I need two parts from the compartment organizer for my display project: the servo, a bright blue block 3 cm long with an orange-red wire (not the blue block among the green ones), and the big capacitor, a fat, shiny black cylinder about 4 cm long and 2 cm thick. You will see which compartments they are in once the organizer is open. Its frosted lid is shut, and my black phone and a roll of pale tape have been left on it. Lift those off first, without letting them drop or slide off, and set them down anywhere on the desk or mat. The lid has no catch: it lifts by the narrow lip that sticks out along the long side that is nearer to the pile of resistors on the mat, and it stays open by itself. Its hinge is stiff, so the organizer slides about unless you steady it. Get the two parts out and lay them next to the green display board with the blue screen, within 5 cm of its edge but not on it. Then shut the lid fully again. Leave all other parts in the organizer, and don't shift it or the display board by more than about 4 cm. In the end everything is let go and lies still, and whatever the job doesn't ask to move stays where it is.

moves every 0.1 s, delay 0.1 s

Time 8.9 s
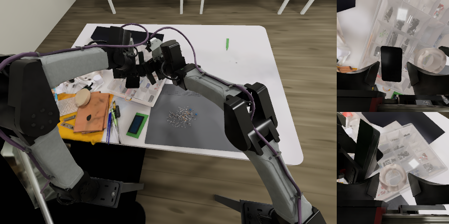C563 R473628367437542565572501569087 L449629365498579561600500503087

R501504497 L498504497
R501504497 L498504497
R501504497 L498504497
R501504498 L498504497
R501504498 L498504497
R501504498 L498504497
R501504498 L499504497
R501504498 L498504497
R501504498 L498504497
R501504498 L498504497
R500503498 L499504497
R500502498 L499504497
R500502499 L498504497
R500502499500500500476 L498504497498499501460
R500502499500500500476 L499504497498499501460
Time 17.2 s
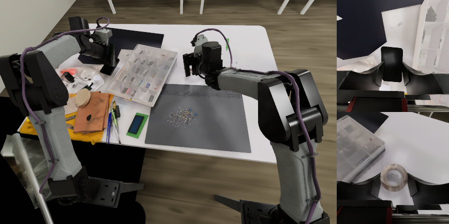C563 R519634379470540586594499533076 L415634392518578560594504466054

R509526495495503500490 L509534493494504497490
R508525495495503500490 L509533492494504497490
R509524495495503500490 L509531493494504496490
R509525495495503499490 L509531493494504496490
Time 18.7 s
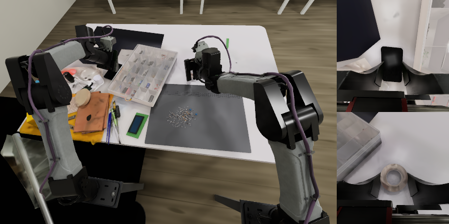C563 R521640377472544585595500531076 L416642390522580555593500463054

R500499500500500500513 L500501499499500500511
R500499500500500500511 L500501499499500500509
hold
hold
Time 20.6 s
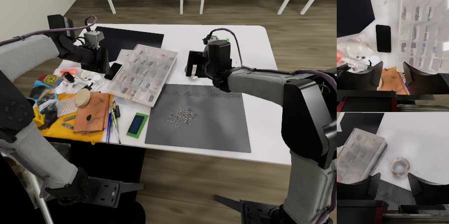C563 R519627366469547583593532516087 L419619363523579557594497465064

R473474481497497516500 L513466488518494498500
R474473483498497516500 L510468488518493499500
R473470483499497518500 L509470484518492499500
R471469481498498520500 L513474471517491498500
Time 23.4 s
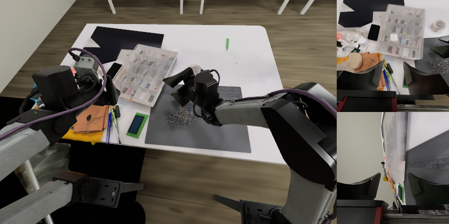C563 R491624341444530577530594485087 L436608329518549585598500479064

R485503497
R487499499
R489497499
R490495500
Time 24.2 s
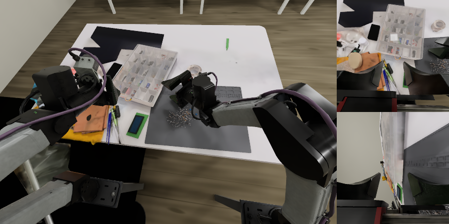C563 R489627340443530577530594485087 L436608329518549585598500480064

R493494501
R496496501
R500498501
hold
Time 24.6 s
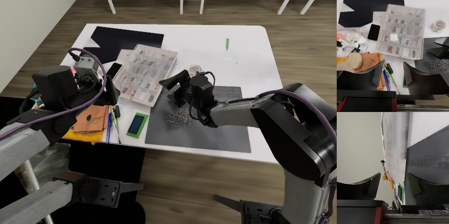C563 R487625340442528576529595487087 L436608329518549585598500480064

hold
hold
R498504502499500500460
R495508504500500500460
R493511505500500500464
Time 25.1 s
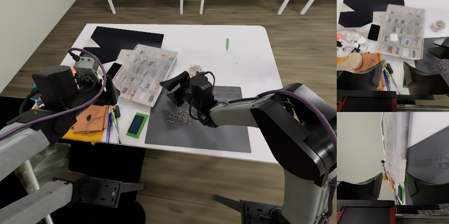C563 R486626341442528576529595487048 L436608329518549585598500480064

R492513504499500499488
R489509504500500500493
R488505505
R489504505
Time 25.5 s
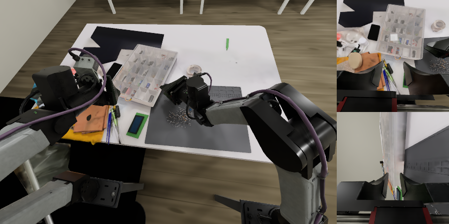C563 R483629343442529576529595487036 L436608329518549585598500480064

R491504504
R492503504
R492503503
R492504503
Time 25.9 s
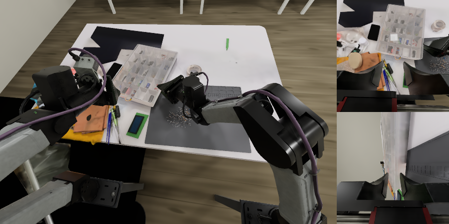C563 R481629345442527577528595488036 L436608329518549585598500480064

R493506501
R496507500497500498500
R497507498497500498500
R498507497497500498500
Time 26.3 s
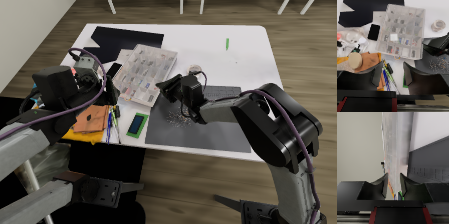C563 R480629346442526577528595489036 L436608329518549585598500480064

R498507497497499498500
R497507497497499498500
R497506497497499498500
R498506497497499498500
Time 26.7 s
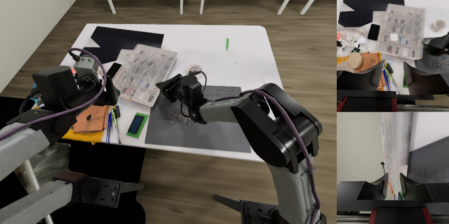C563 R480629346443527577528595488036 L436608329518549585598500480064

R498506496
R498505496
R499504497
R500502498
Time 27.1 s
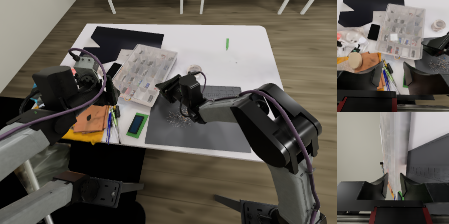C563 R479630345443529577530595486036 L436608329518549585598500480064

hold
hold
hold
hold
R501500500501500500465
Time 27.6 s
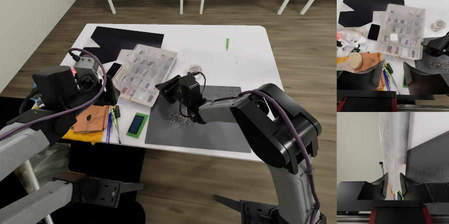C563 R479631345443529576530594486036 L436608329518549585598500480064

R501500500501500500465
R501498501501500501482
R501498501501500501486
R501498501501500501486
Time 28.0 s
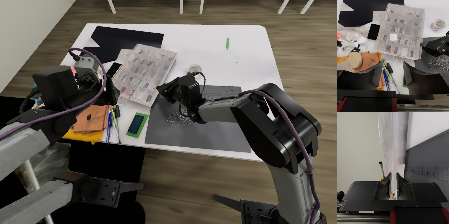C563 R479631345443530576530594485015 L436608329518549585598500480064

R501498501501501501486
R501488501501501499490
R501478501500500497490
R500468501499500496490
R498458501498500494490
R497450502498500494490
R495444502499500494490
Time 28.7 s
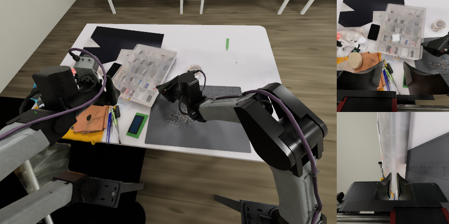C563 R479628345444535575535592483016 L436608329518549585598500480064

R492441503499501495490
R490437504500501495490
R489434504501501496490
R490431505502501496490
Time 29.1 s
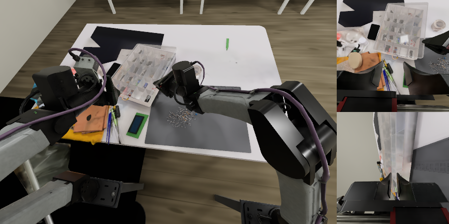C563 R476621346446543572542588478015 L436608329518549585598500480064

R489429506503501497490
R488426507505502498490
R487425508506502499490
R487426509506502500490
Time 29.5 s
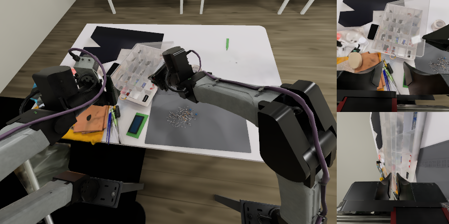C563 R471612347448549570548585476014 L436608329518549585598500480064

R486431511505503500490
R485442510504502499490
R484454509502502497489
R482457509502502497489
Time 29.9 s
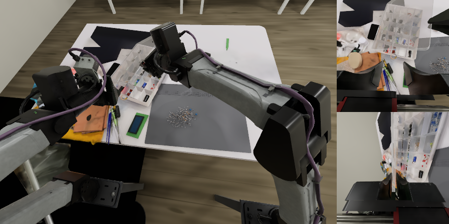C563 R466598350450550571550583477012 L436608329518549585598500480064

R487462506503502500489
R494467503504501502490
R500470502505501503490
R500470502505501504490
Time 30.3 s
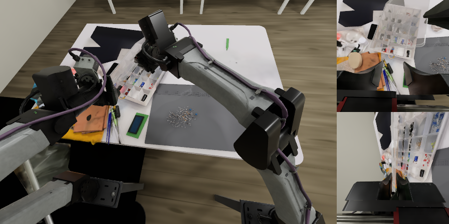C563 R463596352452553570553581475012 L436608329518549585598500480064

R500470502505501504490
R500470502505501504490
R500471502505501504490
R499472503506501504490
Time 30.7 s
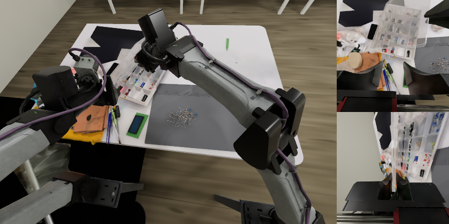C563 R463595351452554569554580474012 L436608329518549585598500480064

R498474504506501505490
R498475504506501505490
R498475504506501505490
R497470504506501506490
R497465504507501508490
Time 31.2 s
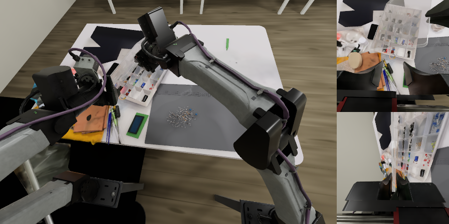C563 R463594351453554570554580474012 L436608329518549585598500480064

R497461504507501509490
R496459504507500510490
R496453504508500512490
R495449504508500513490
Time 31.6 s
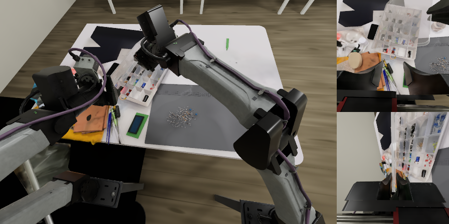C563 R463592352453553571553581475013 L436608329518549585598500480064

R496453503507500513490
R496454503507500513490
R496457502507500512490
R496457502507500512490
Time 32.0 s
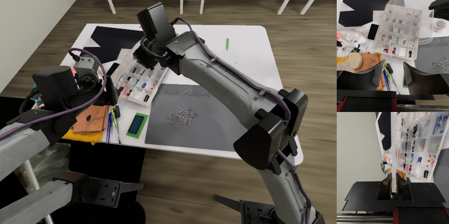C563 R463591352452552571552582476013 L436608329518549585598500480064

R496457502507500512490
R496457502507500512490
R496458502507500511490
R497460502507500510490
R497465501506499508490
R497473501505499506490
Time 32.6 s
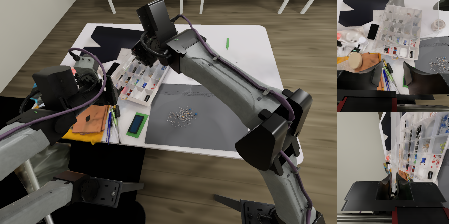C563 R463585352451547573547585477014 L436608329518549585598500480064

R496485500503498504490
R496495501502498502490
R496499502
R496500501
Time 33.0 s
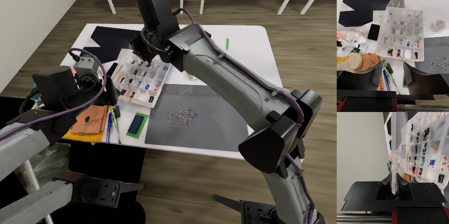C563 R462581352449544574544587479014 L436608329518549585598500480064

R497500501
R497501502
R497502502
R497504502
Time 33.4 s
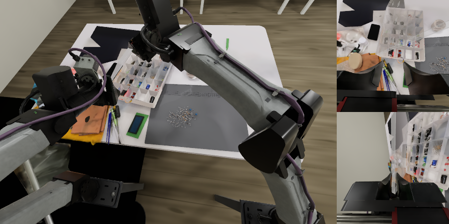C563 R462579352448542574543588481014 L436608329518549585598500480064

R498508502
R499512503
R500512503
R499512502
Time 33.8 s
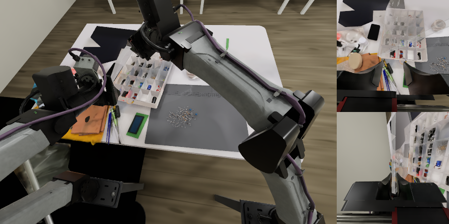C563 R462577352447541574542589482014 L436608329518549585598500480064

R498514503
R497516503
R496518505
R495520506
R494522507
R494524508
R494527508
R493528507499501497490
R495528507498502497490
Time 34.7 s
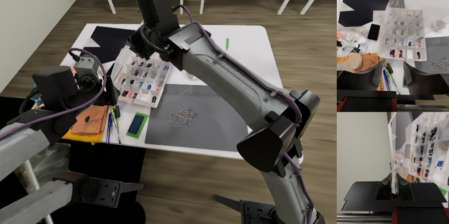C563 R461578353446539574542589483014 L436608329518549585598500480064

R496528506498502497490
R497528505497502496490
R498528505497502496490
R499529505497502496490
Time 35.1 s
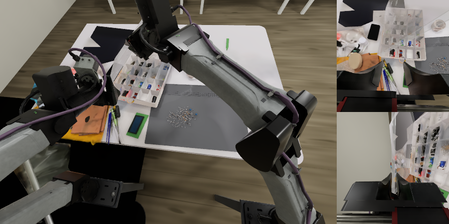C563 R460577353445538575541590484014 L436608329518549585598500480064

R499529505496502495490
R500529504496502495490
R503545500491502491500
R504566498486501486500
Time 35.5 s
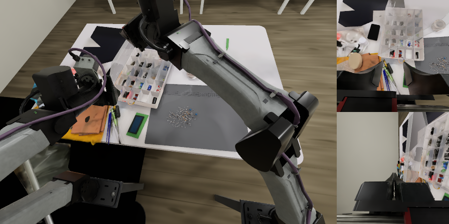C563 R458566355443524578532595494000 L436608329518549585598500480064

R500500500500500500500
R500500500500500500500
R502491498
R503496496
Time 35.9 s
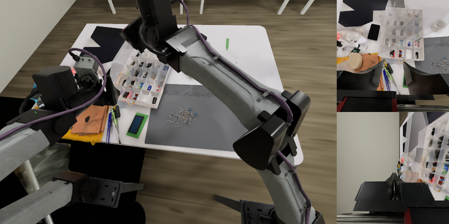C563 R457568356442521579530595496000 L436608329518549585598500480064

R504502495497500497500
R505504494496500496500
R505506494495500496500
R505507494495500496500
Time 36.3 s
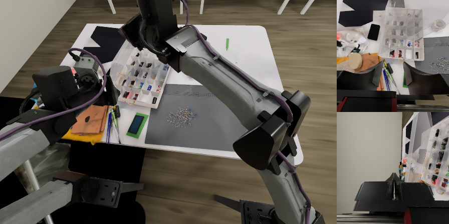C563 R457567357442520579529596498000 L436608329518549585598500480064

R505507494495500496500
R517508488495500496534 L500500500500500500460
R530509482495500496534 L500500500500500500460
R539504479497500498525 L500500500500500500460
R539483481503499503500 L500500500500500500474
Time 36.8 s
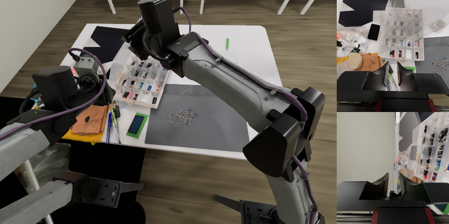C563 R462579351444533576537592487034 L436608329518549585598500480018

R536474490511496502500 L500500500500500501481
R530479495515491498500
R521490498518486493500
R515501497519482489500
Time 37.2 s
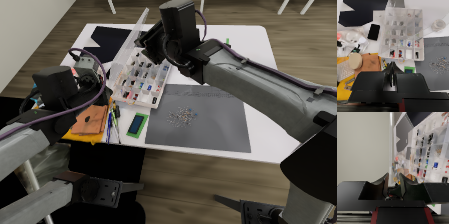C563 R472577349443528577538592495034 L436608329518549585598500480000

R512506497520480487500
R512506496521479486500
R512506497522479486500
R512510497522479485500
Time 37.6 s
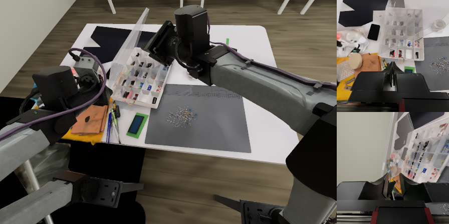C563 R476583350434525571549586515034 L436608329518549585598500480000

R511515498521479485500
R511520498521479484500
R511526499520479483500
R511534499518479482500
